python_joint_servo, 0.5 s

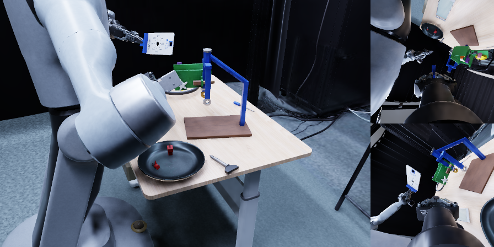R joints -42 22 -42 132 98 3 -4, 254 51 220, 34 90 -27, 33 -38 -86, 0. L joints 139 -27 -77 -123 107 7 -59, 252 173 326, 35 -93 -8, 87 36 -35, 10. Camera -24 -905 628, 33 81 -49, 93 -38 -1
right.servo_j([-0.729, 0.378, -0.737, 2.303, 1.704, 0.048, -0.076])
right.gripper.move(0.000)
left.servo_j([2.426, -0.474, -1.336, -2.146, 1.867, 0.114, -1.034])
left.gripper.move(0.010)

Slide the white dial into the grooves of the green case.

right.servo_j([-0.601, 0.563, -0.692, 2.207, 1.759, -0.306, 0.117])
left.servo_j([2.508, -0.542, -1.270, -2.081, 1.688, -0.005, -1.090])
left.gripper.move(0.000)
